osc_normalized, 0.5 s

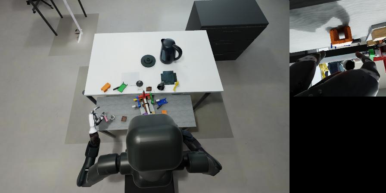R 314 -156 -24, 88 4 -47, 4 99 16, 58, tips -1 91 169, -5 167 181, -10 98 117, -31 99 119, -48 100 120. L 343 353 159, 71 -70 -9, 63 57 54, 44, tips -8 107 159, -6 174 167, 8 110 110, 33 113 109, 41 114 111. Camera 40 24 1092, 40 1 -92, -2 -100 -2

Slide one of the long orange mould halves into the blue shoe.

[-0.041, 0.025, -0.078, -0.124, -0.050, 0.094, -0.45, 0.000, 0.000, 0.000, 0.000, 0.000, 0.000, 0.000, 0.000, 0.000, 0.000, 0.000, 0.000, 0.000, 0.000, 0.000, -0.040, 0.073, 0.010, -0.152, 0.025, 0.005, -0.12, 0.000, 0.000, 0.000, 0.000, 0.000, 0.000, 0.000, 0.000, 0.000, 0.000, 0.000, 0.000, 0.000, 0.000, 0.000]
